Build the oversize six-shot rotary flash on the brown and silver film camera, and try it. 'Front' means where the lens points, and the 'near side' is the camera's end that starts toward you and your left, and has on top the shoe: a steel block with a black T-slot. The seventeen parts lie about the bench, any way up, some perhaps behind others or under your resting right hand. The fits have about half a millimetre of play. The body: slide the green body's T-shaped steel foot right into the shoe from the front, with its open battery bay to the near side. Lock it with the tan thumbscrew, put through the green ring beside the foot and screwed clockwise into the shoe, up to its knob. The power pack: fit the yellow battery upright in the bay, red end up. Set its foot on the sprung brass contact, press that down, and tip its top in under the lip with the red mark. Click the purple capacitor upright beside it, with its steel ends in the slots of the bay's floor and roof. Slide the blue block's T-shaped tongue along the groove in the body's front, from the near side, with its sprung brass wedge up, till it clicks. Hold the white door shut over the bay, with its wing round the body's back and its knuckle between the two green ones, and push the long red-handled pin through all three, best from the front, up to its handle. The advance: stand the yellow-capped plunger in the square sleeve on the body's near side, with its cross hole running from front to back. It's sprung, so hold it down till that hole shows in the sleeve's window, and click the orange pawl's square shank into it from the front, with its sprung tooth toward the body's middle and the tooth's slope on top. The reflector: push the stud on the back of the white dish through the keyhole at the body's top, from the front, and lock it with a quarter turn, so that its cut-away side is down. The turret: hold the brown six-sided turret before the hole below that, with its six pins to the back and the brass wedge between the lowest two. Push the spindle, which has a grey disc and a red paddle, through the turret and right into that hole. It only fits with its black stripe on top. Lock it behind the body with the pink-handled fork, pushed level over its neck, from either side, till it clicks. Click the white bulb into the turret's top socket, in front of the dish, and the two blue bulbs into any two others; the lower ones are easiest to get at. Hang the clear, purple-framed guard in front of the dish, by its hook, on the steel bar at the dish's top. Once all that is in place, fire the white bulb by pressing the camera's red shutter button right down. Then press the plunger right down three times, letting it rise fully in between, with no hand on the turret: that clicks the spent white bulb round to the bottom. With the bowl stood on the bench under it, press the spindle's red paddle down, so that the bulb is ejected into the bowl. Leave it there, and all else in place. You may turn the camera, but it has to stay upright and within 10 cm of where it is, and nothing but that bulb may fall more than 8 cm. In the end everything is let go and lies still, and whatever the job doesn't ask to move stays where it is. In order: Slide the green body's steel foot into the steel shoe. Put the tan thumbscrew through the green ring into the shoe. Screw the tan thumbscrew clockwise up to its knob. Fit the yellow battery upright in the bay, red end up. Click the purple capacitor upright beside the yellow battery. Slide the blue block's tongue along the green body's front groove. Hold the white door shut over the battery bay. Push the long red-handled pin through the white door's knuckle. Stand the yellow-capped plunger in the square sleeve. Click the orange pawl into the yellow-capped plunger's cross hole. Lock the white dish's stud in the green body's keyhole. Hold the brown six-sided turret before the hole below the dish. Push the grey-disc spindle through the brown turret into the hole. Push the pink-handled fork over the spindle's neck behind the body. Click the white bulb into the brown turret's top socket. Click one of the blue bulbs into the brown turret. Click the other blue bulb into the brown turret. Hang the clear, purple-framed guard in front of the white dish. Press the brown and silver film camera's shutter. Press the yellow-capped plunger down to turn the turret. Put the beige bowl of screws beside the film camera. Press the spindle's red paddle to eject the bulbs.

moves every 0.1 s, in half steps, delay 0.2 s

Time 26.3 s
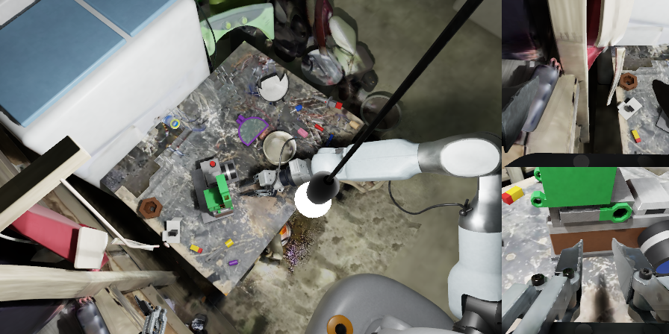C571 R489751318414550490486496599037e621655312 L430667233436556553565501576093e522630114

R573506533504516498500
R550506517503508497500
R549506518503510497500
R560506529504514498500
